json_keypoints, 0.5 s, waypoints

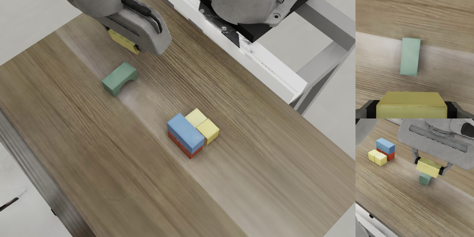R 279 -34 89, -17 2 -98, 19 -98 -5, 60. Camera 470 323 558, -29 -34 -90, -75 66 -1
{"arm": {"points": [299.9, -35.8, 207.6, 271.5, 5.1, 91.4, 286.4, -72.9, 87.5]}}

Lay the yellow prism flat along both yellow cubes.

{"arm": {"points": [275.3, 134.6, 214.3, 269.8, 169.7, 93.8, 272.4, 95.2, 95.1]}}
